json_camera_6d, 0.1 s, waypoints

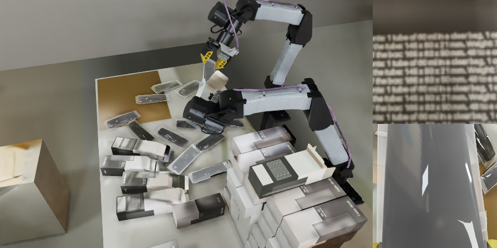R 97 -243 1109, -49 81 33, -84 -34 -42, 50. L 42 -25 990, -28 -11 95, 79 54 29, 63. Camera 859, 0 -74 -68
{"right": {"position": [0.097, -0.243, 1.109], "rotation": [0.228, 0.482, -0.846, -0.843, -0.337, -0.419], "gripper": 0.050}, "left": {"position": [0.042, -0.025, 0.990], "rotation": [0.542, -0.838, 0.065, 0.792, 0.535, 0.294], "gripper": 0.063}}

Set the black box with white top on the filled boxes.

{"right": {"position": [0.095, -0.229, 1.101], "rotation": [0.132, 0.442, -0.887, -0.814, -0.463, -0.351], "gripper": 0.043}, "left": {"position": [0.042, -0.027, 0.990], "rotation": [0.543, -0.837, 0.067, 0.791, 0.536, 0.294], "gripper": 0.059}}
